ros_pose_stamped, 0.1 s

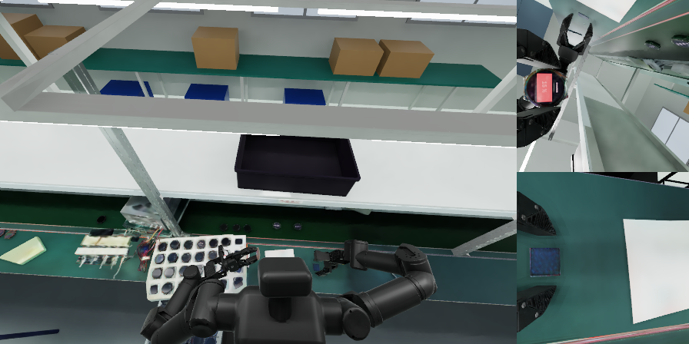R 291 -275 15, 0 34 -94, 100 0 0, 66. L 289 79 191, 39 -92 8, 35 23 91, 54. Camera -75 75 1310, 63 1 -78, 5 -100 2
right_pose: {position: {x: 0.2908, y: -0.2749, z: 0.0145}, orientation: {x: -0.697, y: -0.696, z: -0.122, w: 0.123}}
right_gripper: {position: 0.0663}
left_pose: {position: {x: 0.2888, y: 0.0794, z: 0.1910}, orientation: {x: 0.620, y: 0.274, z: -0.007, w: 0.735}}
left_gripper: {position: 0.0535}

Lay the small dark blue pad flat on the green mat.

right_pose: {position: {x: 0.2901, y: -0.2737, z: 0.0097}, orientation: {x: -0.697, y: -0.696, z: -0.122, w: 0.124}}
right_gripper: {position: 0.0661}
left_pose: {position: {x: 0.2887, y: 0.0792, z: 0.1912}, orientation: {x: 0.621, y: 0.274, z: -0.007, w: 0.734}}
left_gripper: {position: 0.0424}
